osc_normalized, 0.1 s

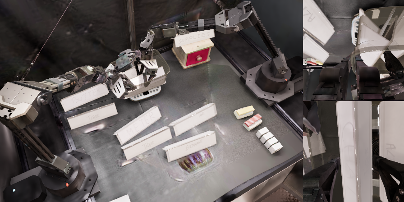R 245 44 73, -21 35 -91, 97 -4 -24, 62. L 202 106 119, -5 -71 -70, 100 -7 -1, 3. Camera -388 331 928, 50 -26 -82, -46 -89 0

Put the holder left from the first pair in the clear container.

[0.000, 0.000, 0.000, 0.000, 0.000, 0.000, 0.34, 0.000, 0.000, 0.000, 0.000, 0.000, 0.000, 1.00]
